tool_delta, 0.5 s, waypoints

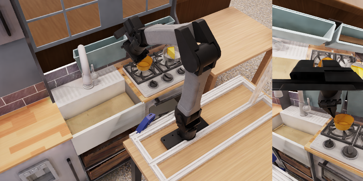R 4 742 808, -24 82 51, 76 -16 63, 1. Camera 812, 0 75 66, 100 0 0

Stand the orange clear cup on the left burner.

R499496497502501500499
